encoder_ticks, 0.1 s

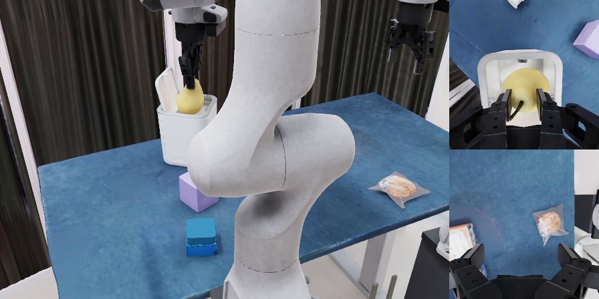R joints -1 -39 1 -154 0 112 45, 324 -252 298, -4 -1 -100, -100 0 4, 85. L joints -4 3 1 -122 0 124 76, 545 221 241, -2 0 -100, -83 56 2, 28. Camera -531 515 711, 80 -29 -52, -33 -94 0
2039,1599,2057,300,2050,3321,2555,85,2000,2086,2062,661,2049,3461,2909,28

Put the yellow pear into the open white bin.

2039,1599,2057,300,2050,3321,2555,85,1999,2123,2061,635,2047,3533,2897,0
